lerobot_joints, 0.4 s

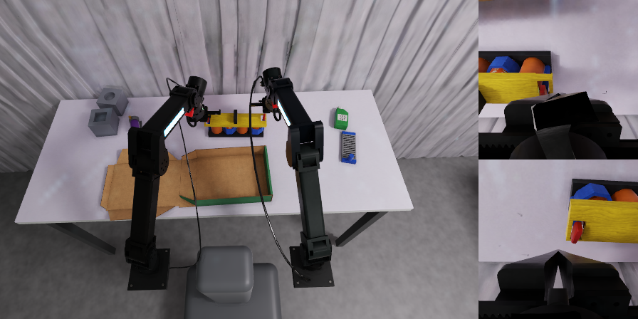R joints 9 143 127 -50 3 8, 574 -163 131, 42 1 -91, -2 100 0, 0. L joints -17 138 119 -49 -6 -13, 538 115 127, 39 -2 -92, 3 100 -1, 0. Camera -159 -43 1004, 50 1 -87, -1 -100 -2
{"right_j1.pos": 8.8, "right_j2.pos": 143.3, "right_j3.pos": 126.7, "right_j4.pos": -49.7, "right_j5.pos": 3.4, "right_j6.pos": 7.7, "right_grip.pos": 0, "left_j1.pos": -16.6, "left_j2.pos": 138.2, "left_j3.pos": 118.8, "left_j4.pos": -49.4, "left_j5.pos": -6.1, "left_j6.pos": -12.6, "left_grip.pos": 0}

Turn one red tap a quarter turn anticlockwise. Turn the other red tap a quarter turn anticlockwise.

{"right_j1.pos": 8.7, "right_j2.pos": 145.0, "right_j3.pos": 130.4, "right_j4.pos": -52.5, "right_j5.pos": 4.0, "right_j6.pos": 10.8, "right_grip.pos": 0, "left_j1.pos": -16.6, "left_j2.pos": 138.0, "left_j3.pos": 119.2, "left_j4.pos": -48.7, "left_j5.pos": -7.0, "left_j6.pos": -12.8, "left_grip.pos": 0}
